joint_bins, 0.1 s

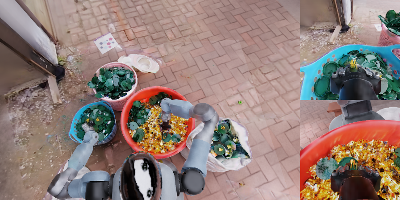R joints -154 -65 78 74 25 40 -66, 307 -147 411, -62 7 -79, 26 96 -12, 22. L joints 61 -40 -5 -88 -76 6 -41, 491 500 360, 65 37 -67, 50 -87 0, 21. Camera 43 -36 1774, 40 -1 -92, -5 -100 -1

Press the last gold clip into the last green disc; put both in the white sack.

128 128 128 128 128 128 128 0 128 128 128 128 128 128 128 0
